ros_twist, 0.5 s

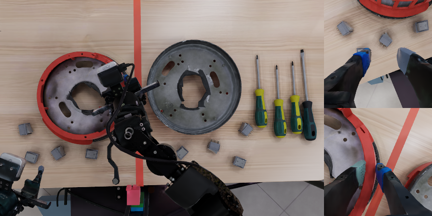R 368 34 88, 59 18 -79, 39 -92 7, 13. L 171 232 139, 43 -18 -89, -38 -93 0, 34. Camera 296 -39 808, 0 -4 -100, -2 -100 4

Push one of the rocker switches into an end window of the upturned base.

right_twist: {linear: {x: 0.000, y: 0.000, z: -0.005}, angular: {x: -0.01, y: 0.01, z: 0.01}}
right_gripper: {position: 0.000}
left_twist: {linear: {x: 0.002, y: 0.001, z: 0.002}, angular: {x: 0.00, y: -0.02, z: -0.01}}
left_gripper: {position: 0.034}
